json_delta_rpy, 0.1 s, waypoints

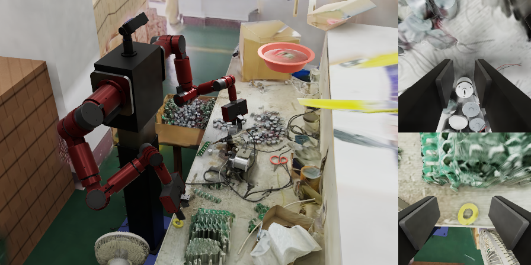R 406 -382 76, 37 7 -93, 16 -99 -1, 61. L 430 356 31, 23 -14 -96, -50 -86 0, 25. Camera 877 -1470 1276, -29 77 -56, 94 35 0

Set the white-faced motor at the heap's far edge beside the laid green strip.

{"right": {"position": {"x": 0.3, "y": 0.0, "z": 0.2}, "rotation": {"roll": 0.0, "pitch": 0.0, "yaw": 0.7}, "grip": 0.77}, "left": {"position": {"x": -8.9, "y": 4.7, "z": -4.3}, "rotation": {"roll": 0.2, "pitch": -0.1, "yaw": 0.3}, "grip": 0.30}}
